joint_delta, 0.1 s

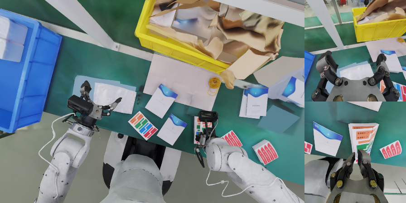R joints -21 -28 -2 -126 -13 54 70, 258 -209 84, 1 -1 -100, 23 -97 1, 7. L joints 128 -78 -93 -136 79 -3 -16, 349 237 207, 94 -16 -29, -17 -98 -1, 120. Camera 408 65 782, -10 -1 -100, 28 -96 -1

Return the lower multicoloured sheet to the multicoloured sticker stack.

R479480493517496507478496
